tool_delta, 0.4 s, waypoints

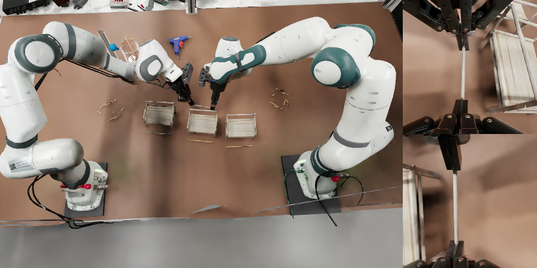R 58 1099 538, -16 89 -43, 15 45 88, 4. L -48 1090 558, 51 75 -41, -16 -39 -91, 3. Camera 1145, 0 94 34, 100 0 0

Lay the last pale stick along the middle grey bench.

R489498530503497495496 L485509537502502494497
